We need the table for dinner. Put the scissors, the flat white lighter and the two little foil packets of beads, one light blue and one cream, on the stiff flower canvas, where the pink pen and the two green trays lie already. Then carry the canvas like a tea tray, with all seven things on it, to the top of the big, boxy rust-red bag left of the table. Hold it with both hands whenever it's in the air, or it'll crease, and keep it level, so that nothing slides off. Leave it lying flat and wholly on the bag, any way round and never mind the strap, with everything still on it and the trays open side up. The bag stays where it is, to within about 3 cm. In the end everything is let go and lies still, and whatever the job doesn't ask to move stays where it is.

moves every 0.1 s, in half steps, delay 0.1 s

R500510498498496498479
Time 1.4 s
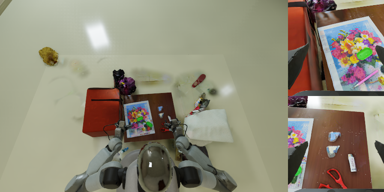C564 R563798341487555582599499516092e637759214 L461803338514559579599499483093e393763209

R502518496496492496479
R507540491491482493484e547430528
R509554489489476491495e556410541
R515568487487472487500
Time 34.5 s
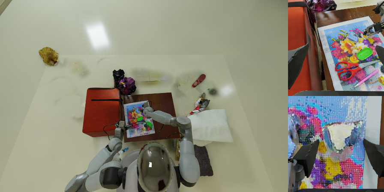C564 R507861383491590542598499522064e583751309 L461803338514559579599499483093e393763209

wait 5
R504484498
R508470497
R529454491500500502482
R547448484500498502482
R564466476500498500486
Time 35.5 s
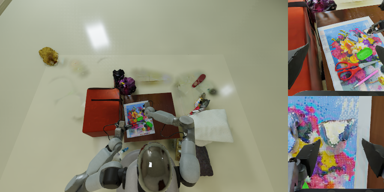C564 R511855381491590542598499522055e589749309 L461803338514559579599499483093e393763209

R560482473500498500495
R564494470
R539496482
R539496482
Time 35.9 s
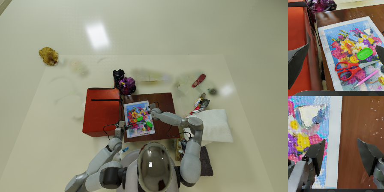C564 R524852376491590542597499523046e603745305 L461803338514559579599499483093e393763209

R548494478500496502500
R572498475
R547498484
R538496480
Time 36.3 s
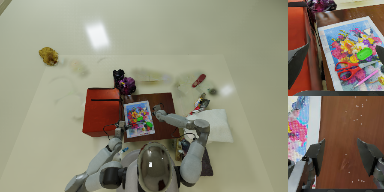C564 R535852372490590542597499524046e613743300 L461803338514559579599499483093e393763209

R550496477
R572498473500498500500
R545498482
R543498482
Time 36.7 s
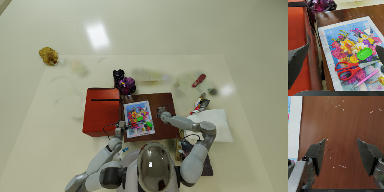C564 R546852368490590541597500525046e621740294 L461803338514559579599499483093e393763209

R550496477
R572498473
R545498484
R541496484500498500500
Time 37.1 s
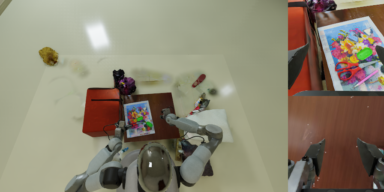C564 R557852363490591541597500525046e629737288 L461803338514559579599499483093e393763209

R552496479
R568500476
R547500482
R533502485500498500500
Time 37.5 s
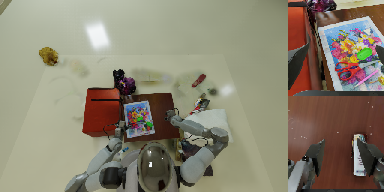C564 R567852359489591541597500526046e635734282 L461803338514559579599499483093e393763209

R531504487
R533506489
R525506492
R517506492
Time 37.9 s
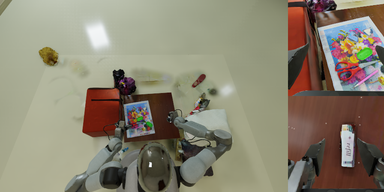C564 R573853356489590541596500527046e638732278 L461803338514559579599499483093e393763209

R515506493
R510504497
R508506497
R508510499
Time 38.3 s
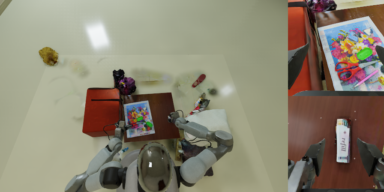C564 R576854355489590541596500527046e639732276 L461803338514559579599499483093e393763209

R512514497
R512512499500498500500
R508506499
R508502501
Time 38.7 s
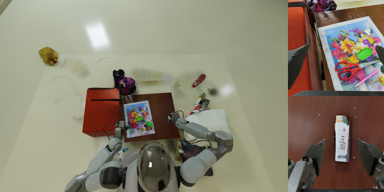C564 R577856354488590541596500528046e639732276 L461803338514559579599499483093e393763209

hold
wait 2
R502510504
R500518504
R498524502
